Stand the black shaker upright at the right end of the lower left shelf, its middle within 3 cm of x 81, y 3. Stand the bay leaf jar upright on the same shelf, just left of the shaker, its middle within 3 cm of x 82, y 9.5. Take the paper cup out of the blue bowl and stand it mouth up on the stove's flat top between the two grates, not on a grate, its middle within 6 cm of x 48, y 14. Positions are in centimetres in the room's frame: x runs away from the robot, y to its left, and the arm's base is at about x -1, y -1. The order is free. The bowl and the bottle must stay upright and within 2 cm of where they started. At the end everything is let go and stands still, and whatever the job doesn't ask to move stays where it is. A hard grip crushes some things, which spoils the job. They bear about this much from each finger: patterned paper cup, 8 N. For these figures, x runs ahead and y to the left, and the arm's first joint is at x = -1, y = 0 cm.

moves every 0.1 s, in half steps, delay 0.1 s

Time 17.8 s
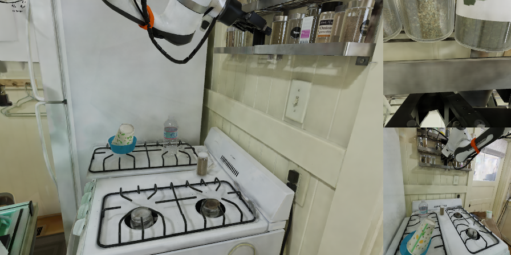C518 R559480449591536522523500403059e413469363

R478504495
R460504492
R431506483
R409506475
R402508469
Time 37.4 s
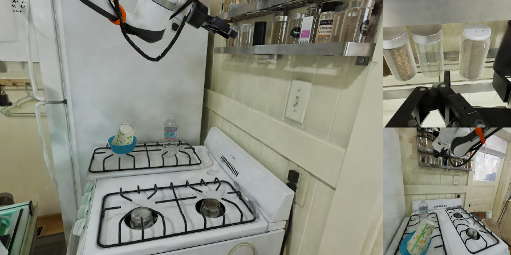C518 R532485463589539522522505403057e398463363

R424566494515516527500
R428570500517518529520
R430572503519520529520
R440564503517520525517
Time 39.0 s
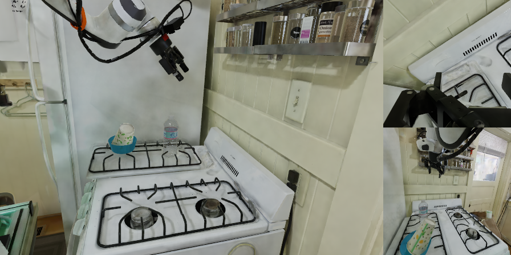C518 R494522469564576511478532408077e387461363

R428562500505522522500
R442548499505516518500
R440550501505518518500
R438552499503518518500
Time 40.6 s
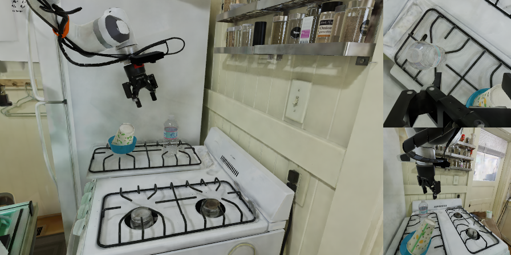C518 R458553469535594496440519422077e386462366

R428562502495520518500
R442548503497516514500
R440550503495516514500
R444548503495518514500
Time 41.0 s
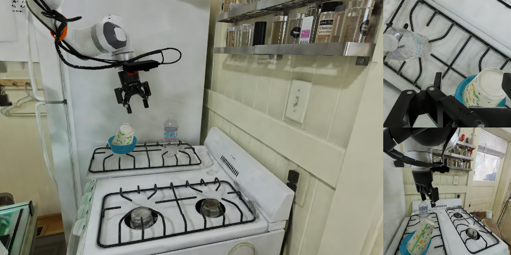C518 R448561469526596492433512427077e388462368

R444548501495518516500
R448546503497516514500
R462536504497512510500
R468530502496510508500
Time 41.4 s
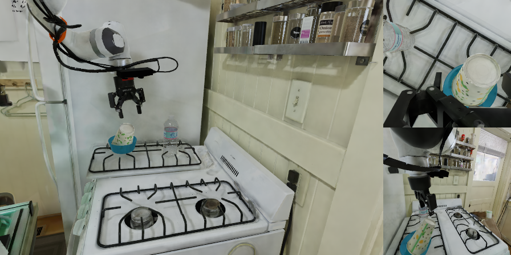C518 R441567469519598488427506432077e389463370

R470524503496508508500
R472522503498508508500
R476520503498508506500
R478518501498508506500
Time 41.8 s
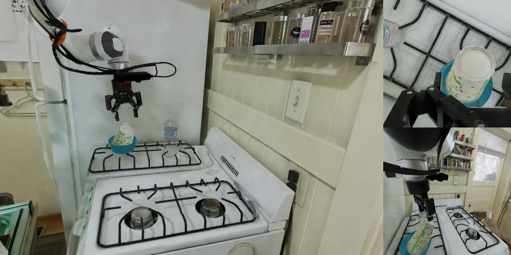C518 R437570469515598487425503434077e390464371

R478518501498508504500
R478518501498506504500
R480516503498506504500
R484512503498504504500
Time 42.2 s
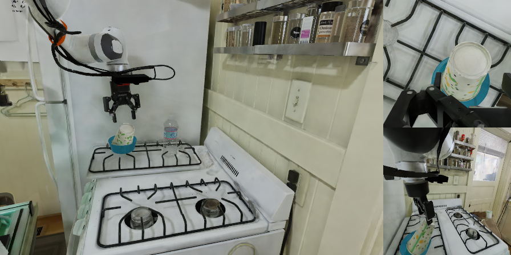C518 R435571469513598486424501435077e390464371

R490510502
R494508502
R494506502
R496506502
R496504502
R496504502
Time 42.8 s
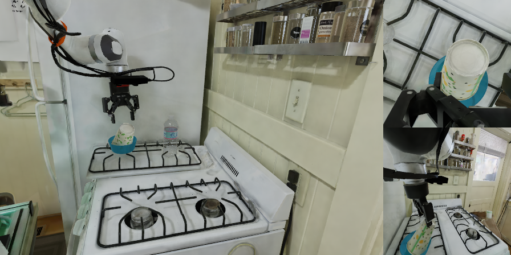C518 R434572469512598486423501436077e390464372

R496502504
R498500504
R500498504
R502498504
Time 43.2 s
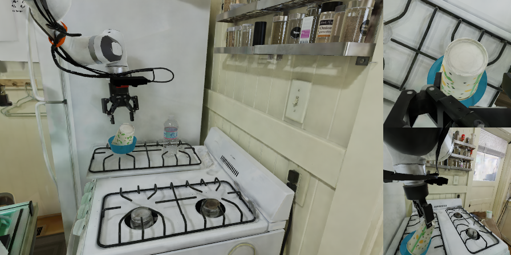C518 R433573469512598485423500437077e390464372

R502496504
R502498504
R502498502
hold
hold
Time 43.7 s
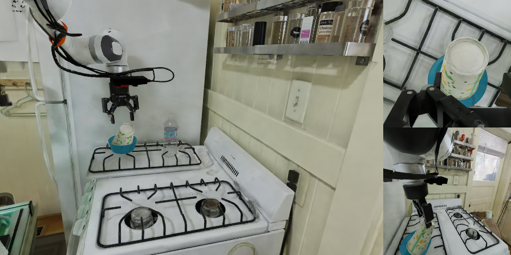C518 R433573469512598486423500437077e391464372

hold
R502506500500502500500
R502512500
R504516500498504498500
R506520502
R508520504498504496500
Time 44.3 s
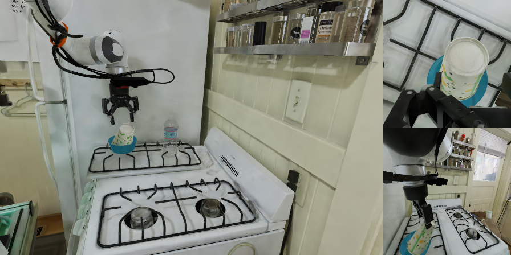C518 R433574469511598485422499438077e391464373

R510520503
R512520503498504494491
R514520503498504494491
R516520503498504494493
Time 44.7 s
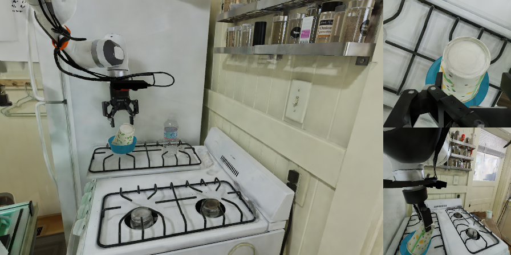C518 R433577469510598483420498440067e393465374

R514514503
R514514503
R512516503
R512514503502498494500
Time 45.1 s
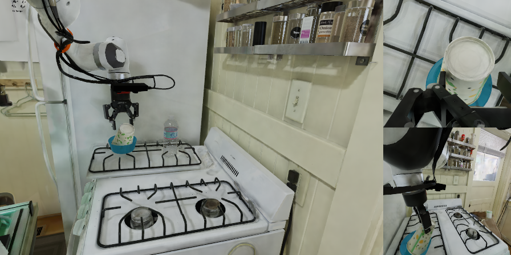C518 R433579469510598482419497441068e395466376

R512518503502498494500
R512520503502498494500
R512518503504498494500
R512520505504498494500
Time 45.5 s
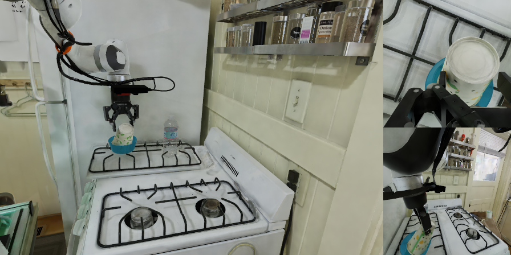C518 R433581469510598481419497442068e396467376

R512522503504498494500
R510518502504496494500
R510518502504496494500
R510518502504496494500
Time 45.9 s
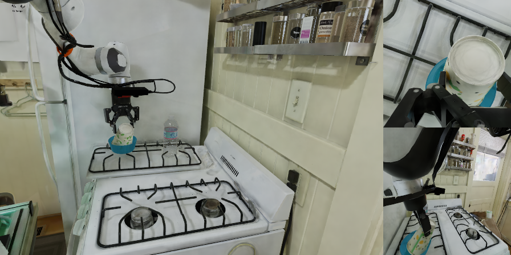C518 R433583469510598481419497442068e397467377

R510520500504498494500
R510522500504498494500
R510522498504498494500
R508522498502498494500
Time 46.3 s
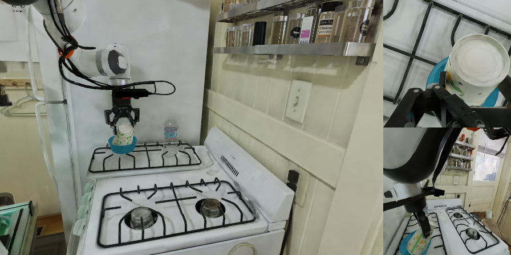C518 R434585470509598482419497442068e397468378

R508522496502498494500
R508522496504496494500
R508524498504496494500
R508522496504496494500
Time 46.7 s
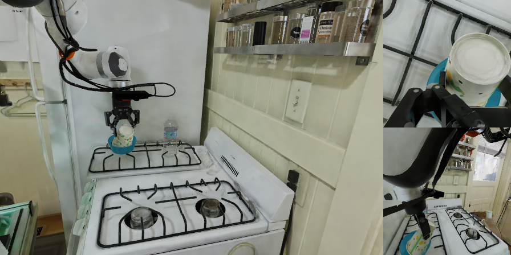C518 R434587470509598481419497442068e398469379

R508522496504498494500
R508522496504498492500
R508522496504498492500
R508522496504496494500
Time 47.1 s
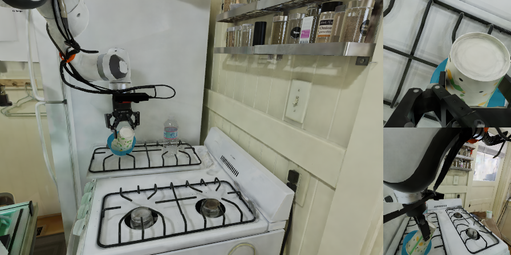C518 R434589470510598481419497442068e399469380

R506524496504496494500
R506526498504496494500
R500500500500500500500
R500500500
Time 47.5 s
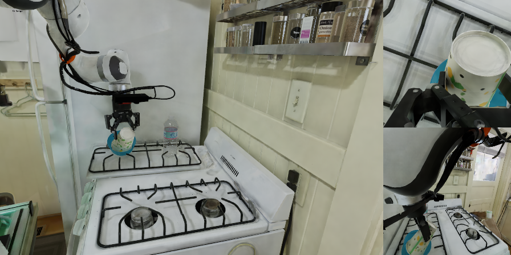C518 R434590470510598481419497442068e399469380

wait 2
R500488500
R500476500
R502446500
R502420498
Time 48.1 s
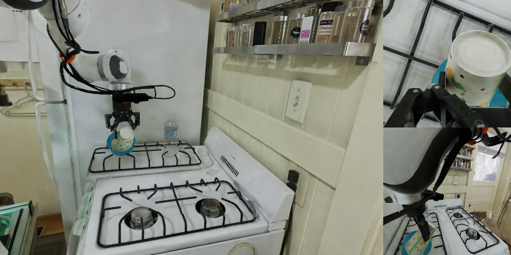C518 R434588470509598481418496443068e398469379

R502390494
R500370492
R498398490502494498500
R498434490502494498500
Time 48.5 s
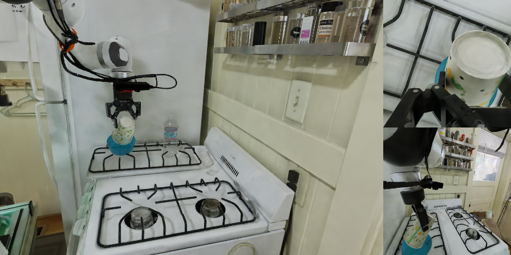C518 R434576471509598481417496444068e396467377

R497470488500494498500
R497492488
R497498488
R500498490
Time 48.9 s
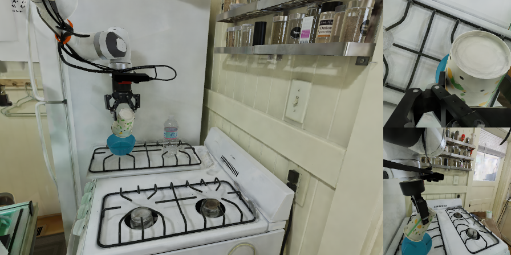C518 R434570471510598481418497443068e393466375

R500498490
R500498492
R500498492
R500498492
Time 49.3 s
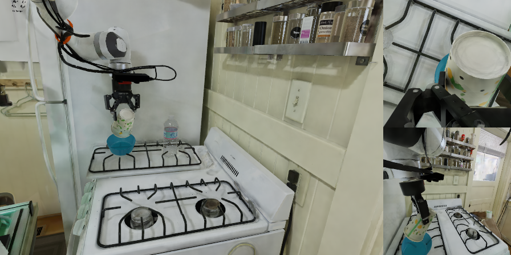C518 R434570471510598481419496441068e393466375

R500498494
R500498496
hold
hold
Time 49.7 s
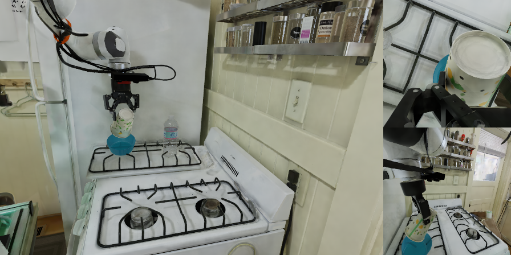C518 R434570470510598481419497441068e393465374

hold
R502502502
R502502504
R502502504
R500502504
R500502504
hold
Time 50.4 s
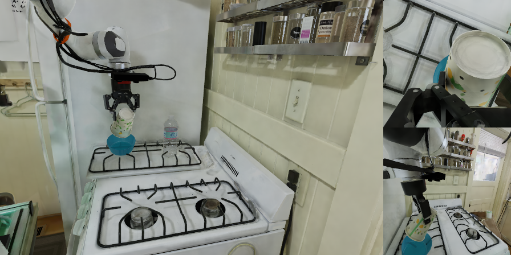C518 R434570469510598481419497442068e392465374

hold
hold
R514504491502490508500
R527506481507482516500
R544508466509472526500
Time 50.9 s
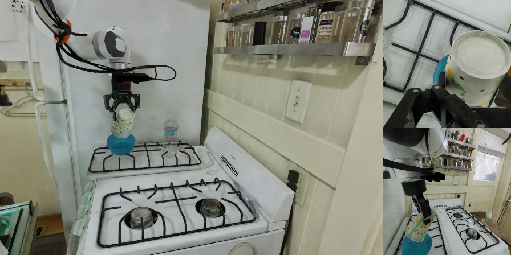C518 R434570470509598482421496439068e393465374

R556508455511466529500
R562508449514462531500
R560508449514460531500
R556508449514458531500
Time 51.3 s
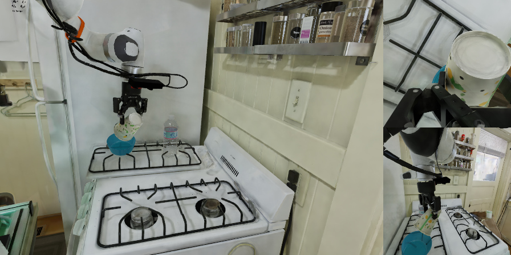C518 R443572464495599488433488427068e395465371

R552508453514458531500
R550508453514458533500
R548510454512456535500
R550512457510456538500
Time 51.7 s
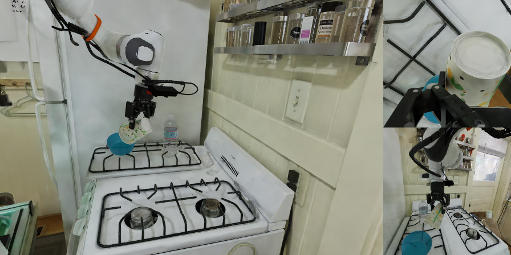C518 R453573454480598494455486412068e399465369

R554512463510456540500
R555518469512456541500
R557526473512456541500
R555542477512456543500
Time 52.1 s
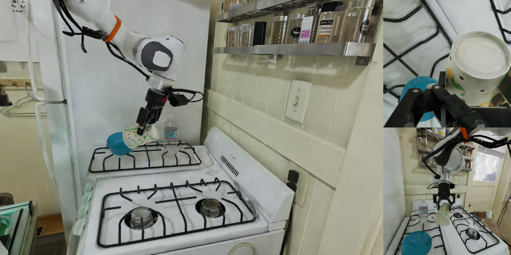C518 R460575446466594494478486404068e407468369

R553554479512456543500
R547572486510458542500
R543584488510460542500
R536570494506468532500
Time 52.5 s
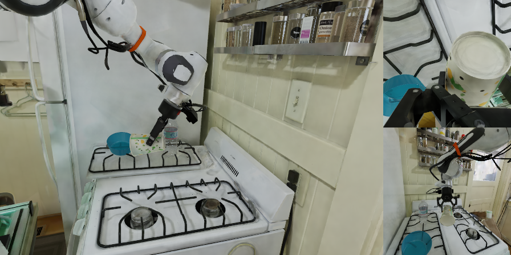C518 R466584441450586493500491400068e420476371

R536574492505468530500
R537576488505466528500
R535568486503470524500
R533578486501474522500
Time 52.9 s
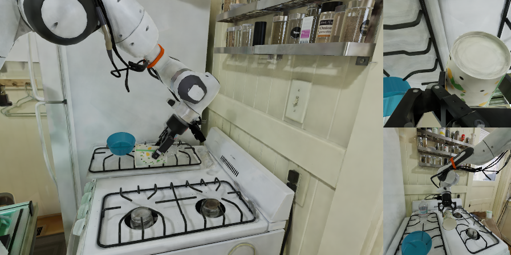C518 R469593440442581490513497401068e430485374

R529582489499476520500e577602516
R524566491499482514500e565588509
R518556497497488512500
R516544499496492508500
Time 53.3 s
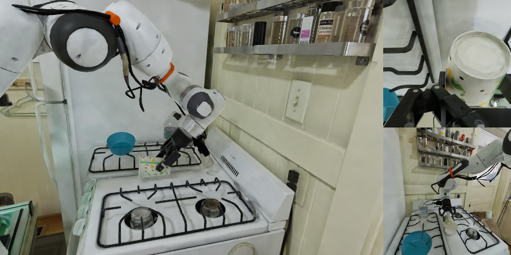C518 R472605438437576486523501403068e439495375

R514528497496494506500
R510516498496494504500
R508508498494494502500
R506504496494494502500
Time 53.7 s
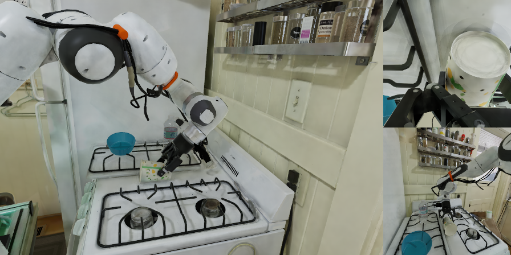C518 R472608439436575486524502403068e442498375

R506504496494496502509
R506504494494496502509
R506506496494496502507
R504506500
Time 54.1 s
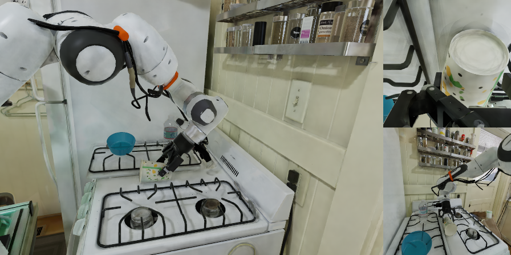C518 R473607438436575484525501403077e442499375

R502506502
R500504504
hold
hold
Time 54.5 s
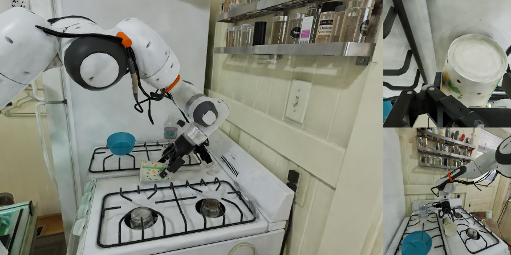C518 R473608438435574483527501404077e443501376

R498496500
hold
R500496498503502486500
R502492496507502474500
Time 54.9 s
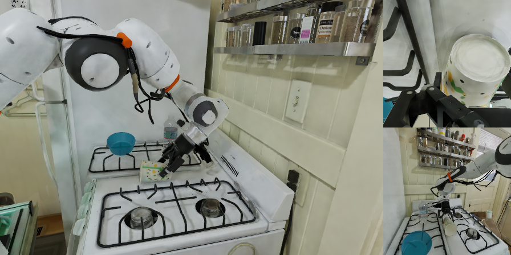C518 R473608439435574483526500403077e442500376

R502490496510502457500e452406454
R493482488511502449500e431382443
R487476481513502443500
R483476471513502441500
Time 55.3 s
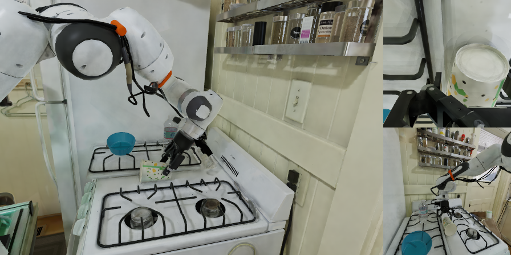C518 R477608443449585488525501403077e439494373

R480478463511502441500
R478480461511502439500
R480482459511502439500
R482482459511502439500
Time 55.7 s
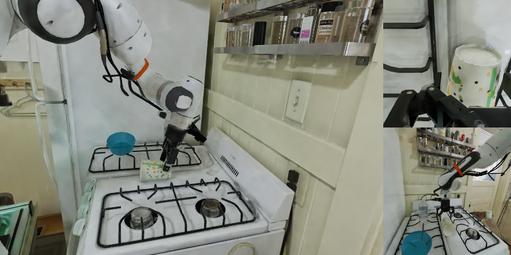C518 R478606444475597495525501403077e428480369

R482482459511502439500
R484482461511502439500
R482480463513504439500
R484480465513504441500
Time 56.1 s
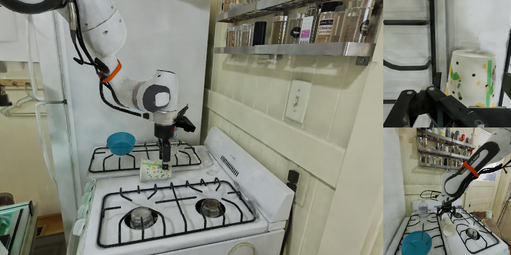C518 R478604443508600501524500403077e415471367

R484478465515504441500
R484476469515504443500
R481478473516504453500
R477480477516502461500
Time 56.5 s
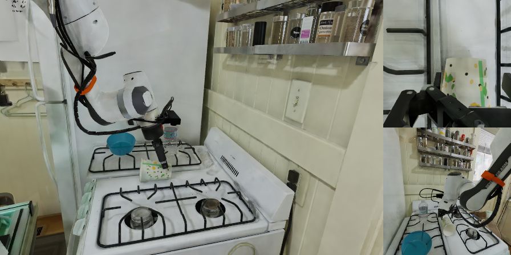C518 R480602442535594505524497403077e407467367

R475484481513502477500
R475488483511502489500
R473492485508502500500
R473494485506500502500
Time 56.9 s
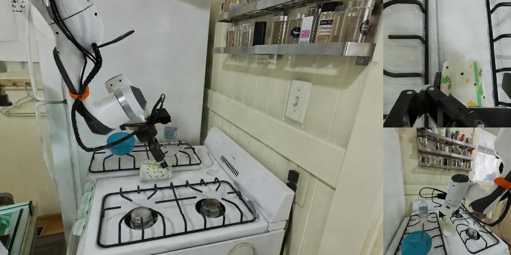C518 R480600441548587508522497403077e405466367

R473496485506500504500
R473498485506500504500
R475498483
R481498487
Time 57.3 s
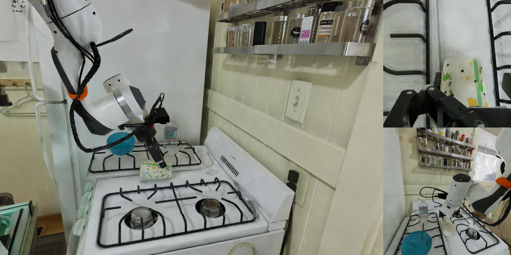C518 R479600440547588510522500402077e404466366

R490498493
R496498498
hold
R504502504
